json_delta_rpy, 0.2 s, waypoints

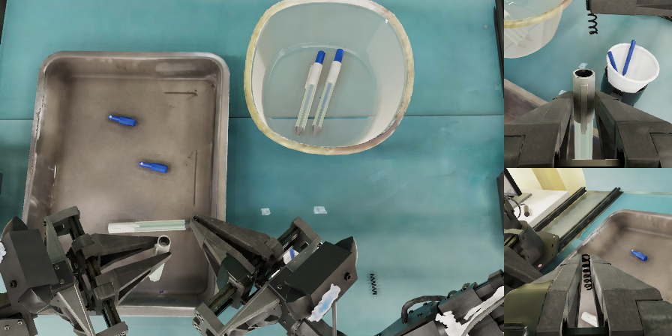R -64 50 232, 68 72 -13, 65 -68 -34, 5. L -86 104 182, 41 -85 -34, -87 -47 13, 14. Camera -157 -4 812, 26 0 -97, 1 -100 0

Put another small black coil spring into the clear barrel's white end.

{"right": {"position": {"x": -5.6, "y": 16.0, "z": 7.7}, "rotation": {"roll": 4.0, "pitch": -3.0, "yaw": -0.1}, "grip": 0.00}, "left": {"position": {"x": 0.0, "y": 1.0, "z": -4.0}, "rotation": {"roll": 0.5, "pitch": -1.3, "yaw": -0.5}, "grip": 0.00}}
